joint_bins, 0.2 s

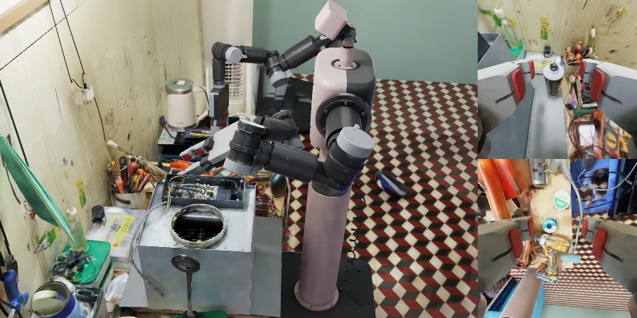R joints -37 89 -135 70 43 -104 -127, 462 -275 147, -1 11 -99, -16 -98 -11, 106. L joints -19 86 26 -126 -44 88 -136, 520 150 318, 81 -6 -59, -1 -100 9, 103. Camera 123 1552 1344, 12 -82 -56, -99 -14 0

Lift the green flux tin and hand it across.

127 141 115 95 109 155 118 255 128 128 128 128 128 128 128 255
